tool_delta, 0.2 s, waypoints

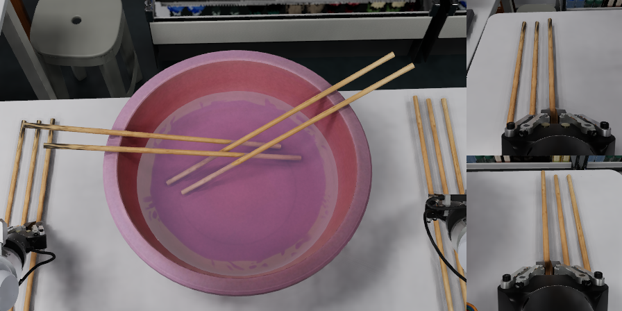R 398 1133 486, 0 79 62, 100 0 1, 9. L -384 1139 430, 0 78 62, 100 0 1, 9. Camera 1150, 0 89 45, 100 0 0

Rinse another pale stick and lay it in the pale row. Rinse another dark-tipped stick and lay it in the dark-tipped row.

R499500500500500500517 L500500500500499500518
